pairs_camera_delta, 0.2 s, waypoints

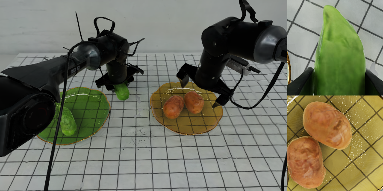R 169 -7 535, 7 49 87, 73 56 -38, 101. L -87 -33 636, -6 41 91, 90 -38 23, 43. Camera 503, 0 -71 -71

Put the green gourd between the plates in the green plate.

R: position x=+0 y=+0 z=+0 rotation rx=+0.0 ry=+0.1 rz=+0.0 grip=+1 | L: position x=-58 y=+11 z=-42 rotation rx=+3.4 ry=-4.6 rz=-6.0 grip=-7
